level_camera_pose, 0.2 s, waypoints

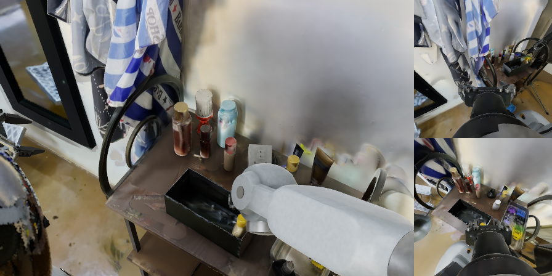R 95 774 485, 3 87 50, 100 0 -6, 50. L -397 714 628, 68 59 43, 52 3 -85, 102. Camera 947, 0 75 66, 100 0 0
R524694371503587550600500494050 L401679407568559543552503415102

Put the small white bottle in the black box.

R525694373503587550600501494051
